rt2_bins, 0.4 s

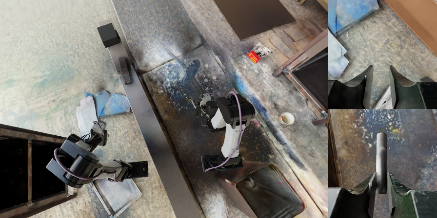R 337 -192 287, 74 20 -64, 17 -98 -11, 19. L 214 393 343, 67 -27 -69, -41 -91 -4, 28. Camera 40 44 1271, 31 -1 -95, -9 -100 -1

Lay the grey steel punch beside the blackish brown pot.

0 122 155 139 132 122 164 255 136 100 142 125 127 92 173
